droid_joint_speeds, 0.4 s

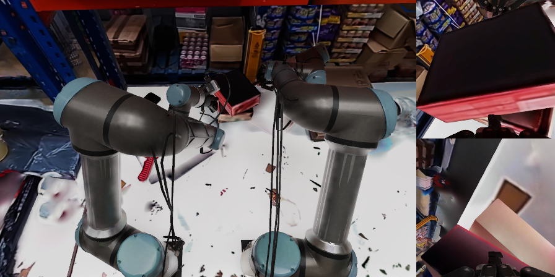R joints -99 -134 -76 -63 141 -141, 733 -219 101, 9 77 -63, -72 -38 -58, 0. L joints 63 -64 118 -188 -98 219, 641 -40 107, 55 -44 -72, -82 -44 -36, 0. Camera -103 -7 950, 54 0 -84, -2 -100 -1

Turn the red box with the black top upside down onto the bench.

[0.01, 0.01, -0.03, 0.03, 0.00, 0.02, 1.00, -0.01, 0.01, -0.02, 0.01, 0.01, -0.01, 1.00]
